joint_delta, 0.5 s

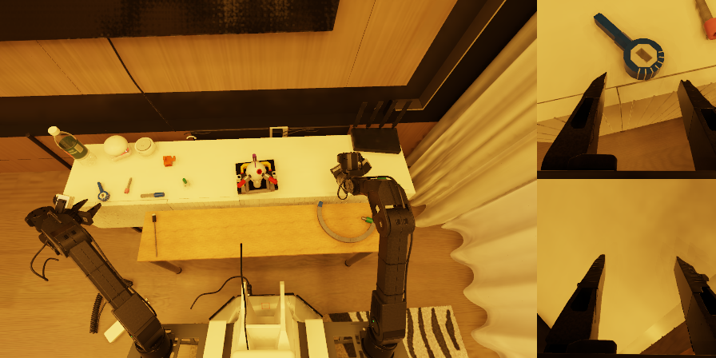R joints 6 109 -77 -5 -8 61, 508 -295 60, 58 -5 -81, -70 -54 -46, 51. L joints 55 134 -76 -53 -67 11, 411 659 42, 85 -20 -49, -23 -97 0, 53. Camera 34 -14 982, 45 0 -89, -1 -100 0

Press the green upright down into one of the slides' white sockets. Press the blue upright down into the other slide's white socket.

R473527448569395481501 L492511485510510508499
